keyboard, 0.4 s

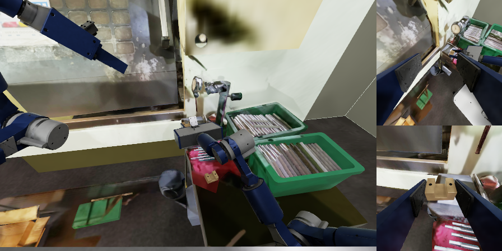R -2 454 518, -26 44 86, 96 0 29, 45. L -200 164 443, 47 71 53, 74 0 -67, 59. Base. Head 0 41. Camera 588, 0 66 75, 100 0 0

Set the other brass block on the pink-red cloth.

R> d19 r16 s30 i8 q3 x45 L> x1
